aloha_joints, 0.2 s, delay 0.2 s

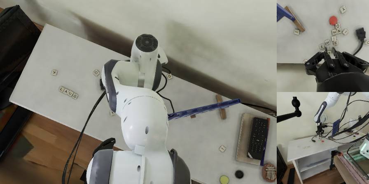R joints 15 57 5 -91 -4 139 17, 582 221 23, -16 -1 -99, -9 100 0, 28. Camera 381 127 1266, 12 6 -99, 43 -90 0
[0.257, 1.002, 0.093, -1.596, -0.067, 2.433, 0.303, 0.31]

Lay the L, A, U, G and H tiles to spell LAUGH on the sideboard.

[0.264, 1.031, 0.087, -1.567, -0.069, 2.436, 0.322, 0.32]
